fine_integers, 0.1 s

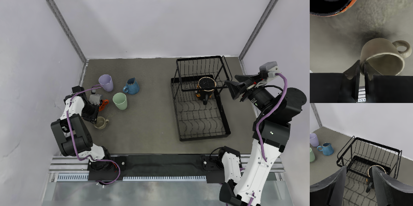R 227 -256 438, 87 49 1, 49 -87 1, 43. L 231 394 57, 15 -8 -99, -25 -97 4, 5. Camera -154 20 962, 48 3 -88, 0 -100 -3
22650,-25565,43788,-19243,-5212,-19502,4293,23057,39420,5685,30463,-3863,2433,510

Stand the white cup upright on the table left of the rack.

22650,-25566,43788,-19243,-5211,-19502,4426,22725,39437,4587,30417,-3979,2492,0
